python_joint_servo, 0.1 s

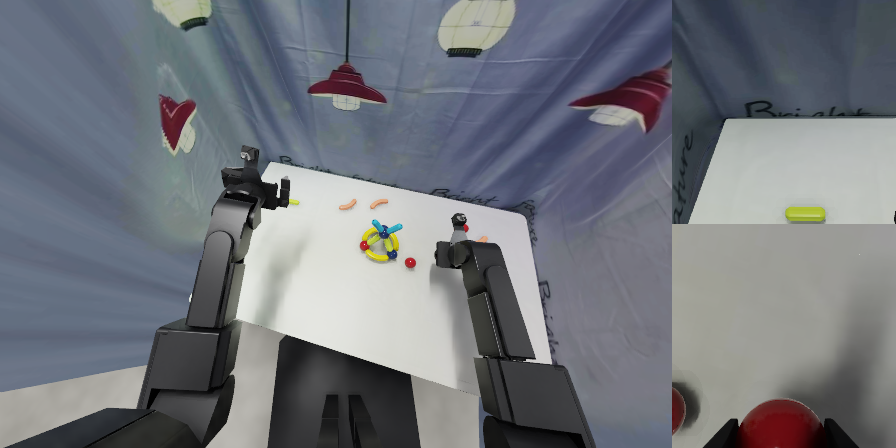R joints 6 8 -5 -96 -8 0 69, 451 -283 81, 36 -4 -93, -9 -100 1, 34. L joints 3 -8 -4 105 0 -4 -39, 589 203 266, 92 -6 -38, -13 -98 -15, 99. Torso joints 0. Base. Camera 220 26 672, 50 0 -87, 0 -100 -1
right.servo_j([0.109, 0.140, -0.096, -1.667, -0.144, -0.007, 1.197])
right.gripper.move(0.034)
left.servo_j([0.054, -0.136, -0.067, 1.829, 0.007, -0.071, -0.689])
left.gripper.move(0.099)
torso.move(0.000)
base.move(0.000, 0.000, 0.000)

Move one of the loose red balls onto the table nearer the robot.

right.servo_j([0.149, 0.140, -0.099, -1.700, -0.144, -0.008, 1.161])
right.gripper.move(0.021)
